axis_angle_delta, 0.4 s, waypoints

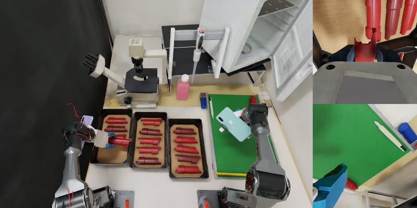R 368 -394 155, 40 -15 -90, 72 66 21, 48. L 257 265 112, 32 -21 -93, 94 -7 34, 33. Camera -117 25 1007, 56 2 -83, 1 -100 -2

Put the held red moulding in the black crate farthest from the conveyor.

right position: 3.9 -4.5 -1.0; rotation: -0.36 0.16 0.92 12.0; gripper: 4.4
left position: -0.2 2.4 -0.5; rotation: 0.08 0.85 0.52 2.9; gripper: 2.6
